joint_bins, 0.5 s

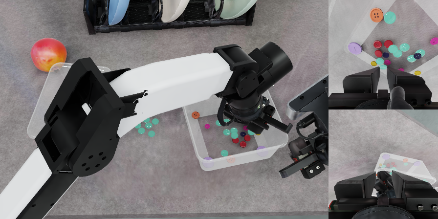R joints 19 48 36 -51 -4 -8, 187 -219 113, 41 22 -88, -48 88 0, 29. L joints -57 142 119 -48 -1 -18, 300 -168 16, 17 -28 -94, 64 76 -11, 13. Camera -116 -11 717, 54 3 -84, 0 -100 -3

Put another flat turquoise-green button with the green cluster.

128 128 128 128 128 128 81 129 113 153 89 129 129 13
